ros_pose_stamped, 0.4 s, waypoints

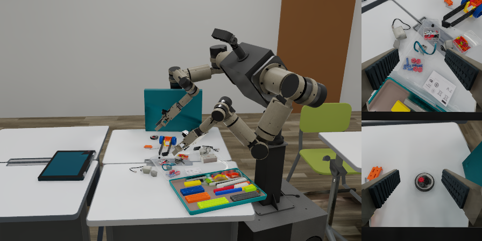R 463 -272 76, 67 -24 -71, -34 -94 0, 63. L 487 186 125, 35 -59 -73, -86 -51 0, 67. Camera 993 1618 833, -32 -88 -34, -94 34 0
right_pose: {position: {x: 0.4630, y: -0.2723, z: 0.0759}, orientation: {x: 0.910, y: -0.158, z: 0.378, w: 0.066}}
right_gripper: {position: 0.0631}
left_pose: {position: {x: 0.4867, y: 0.1860, z: 0.1253}, orientation: {x: 0.808, y: -0.460, z: 0.319, w: 0.183}}
left_gripper: {position: 0.0670}

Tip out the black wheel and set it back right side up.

right_pose: {position: {x: 0.4620, y: -0.2794, z: 0.0492}, orientation: {x: 0.891, y: -0.163, z: 0.416, w: 0.077}}
right_gripper: {position: 0.0625}
left_pose: {position: {x: 0.4867, y: 0.1858, z: 0.1254}, orientation: {x: 0.808, y: -0.460, z: 0.319, w: 0.183}}
left_gripper: {position: 0.0663}
